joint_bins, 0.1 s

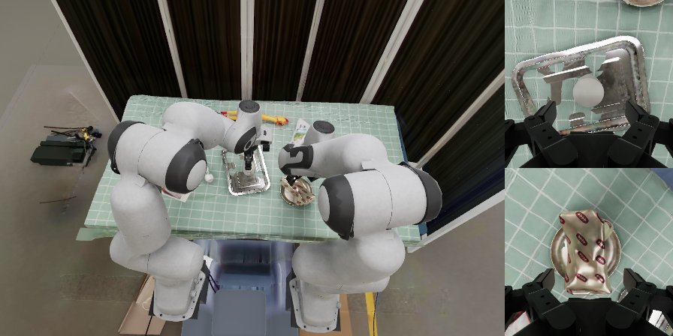R joints -4 -4 13 -155 10 148 100, 388 -185 109, -6 7 -100, -57 81 9, 85. L joints -9 12 -16 -134 5 145 14, 465 30 111, -1 -1 -100, -100 -4 1, 85. Camera -178 -7 1168, 49 2 -87, 7 -100 2

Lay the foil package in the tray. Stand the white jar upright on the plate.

128 129 128 129 128 128 128 255 128 128 128 128 128 128 128 255
